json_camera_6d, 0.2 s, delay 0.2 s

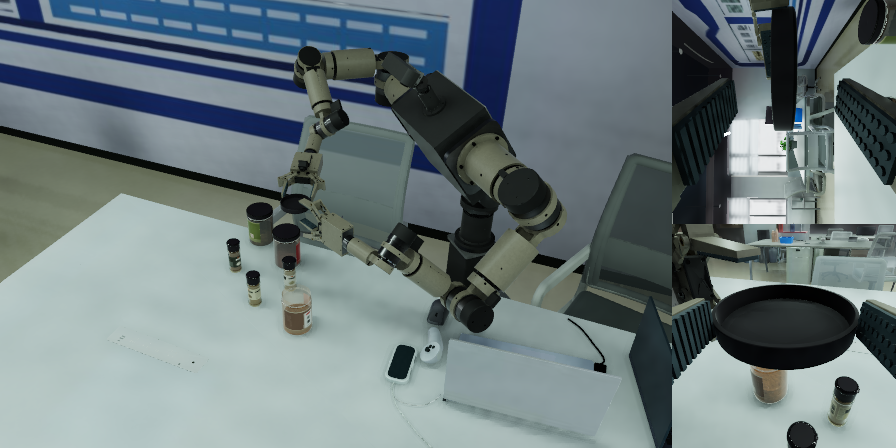R -109 -73 1834, -16 69 -71, -99 -9 14, 74. L -87 -34 1792, -65 -43 63, 0 82 57, 56. Camera 1276, 0 -83 -56
{"right": {"position": [-0.109, -0.073, 1.834], "rotation": [-0.036, -0.722, -0.691, -0.986, -0.086, 0.141], "gripper": 0.074}, "left": {"position": [-0.087, -0.034, 1.792], "rotation": [0.764, -0.369, 0.530, 0.003, 0.823, 0.568], "gripper": 0.056}}

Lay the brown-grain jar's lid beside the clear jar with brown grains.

{"right": {"position": [-0.107, -0.078, 1.842], "rotation": [-0.034, -0.722, -0.691, -0.986, -0.088, 0.141], "gripper": 0.033}, "left": {"position": [-0.073, -0.024, 1.777], "rotation": [0.764, -0.368, 0.530, 0.003, 0.823, 0.568], "gripper": 0.076}}
